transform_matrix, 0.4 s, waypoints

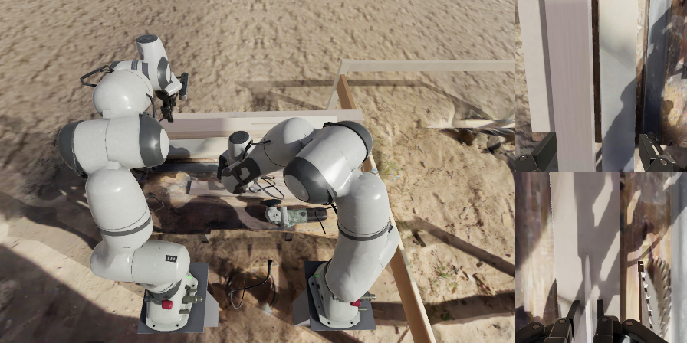R 396 41 29, 0 0 -100, 100 -5 0, 22. L 648 340 232, 0 0 -100, -100 -1 0, 88. Camera -194 -1 1109, 53 -2 -85, -2 -100 1
right matrix: 0.053 0.999 -0.002 0.396 0.999 -0.053 0.001 0.041 0.000 -0.002 -1.000 0.029; gripper: 0.022
left matrix: 0.014 -1.000 0.003 0.648 -1.000 -0.014 0.003 0.340 -0.003 -0.003 -1.000 0.232; gripper: 0.088

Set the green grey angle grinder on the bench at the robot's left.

right matrix: 0.053 0.999 0.000 0.402 0.999 -0.053 0.001 0.024 0.001 0.000 -1.000 0.104
left matrix: 0.014 -1.000 0.002 0.607 -1.000 -0.014 0.003 0.289 -0.003 -0.002 -1.000 0.227
